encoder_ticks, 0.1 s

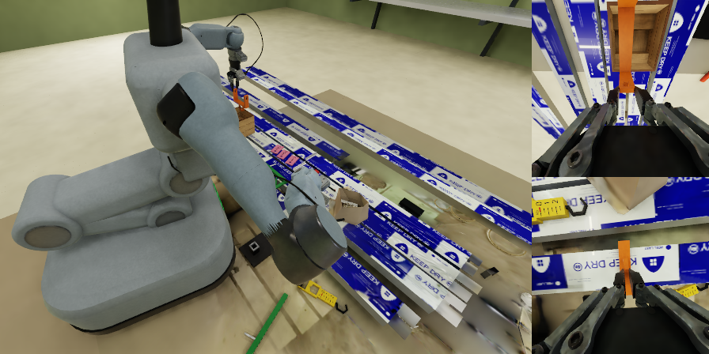R joints -27 30 -51 108 101 -31 45, 355 -238 143, 24 4 -97, 21 -98 2, 9. L joints 36 -9 4 -71 14 3 81, 355 682 327, -4 15 -99, -97 -26 0, 26. Camera -43 -671 973, 29 64 -71, 91 -41 0
1745,2387,1470,3276,3192,1694,2562,9,2454,1950,2095,1236,2209,2082,2968,26

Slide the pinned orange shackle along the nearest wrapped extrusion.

1744,2395,1470,3281,3197,1697,2576,0,2454,1950,2095,1236,2209,2082,2968,9
